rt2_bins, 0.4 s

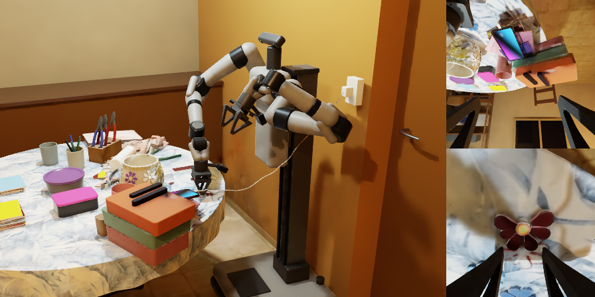R 331 84 17, 1 0 -100, 7 100 0, 43. L 277 262 333, 59 1 -81, -3 100 -1, 89. Camera 797 1715 816, -31 -89 -34, -95 33 0

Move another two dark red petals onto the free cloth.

0 125 128 127 128 128 128 130 128 128 128 128 128 128 2
